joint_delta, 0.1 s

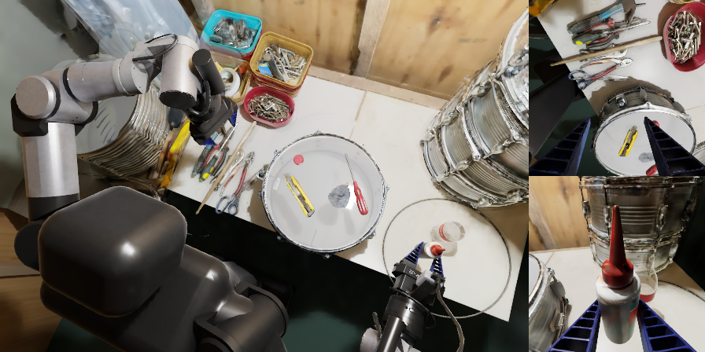R joints 48 -52 -20 -106 -28 -16 -57, 292 -557 184, 96 -14 -23, -14 -99 1, 41. L joints -112 49 -77 -87 111 91 -45, 375 50 315, 0 1 -100, 93 -38 0, 70. Camera 155 -273 1078, 19 22 -96, 37 -92 -14

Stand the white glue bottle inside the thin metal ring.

R385619539579527539431459 L500500500500500500500501
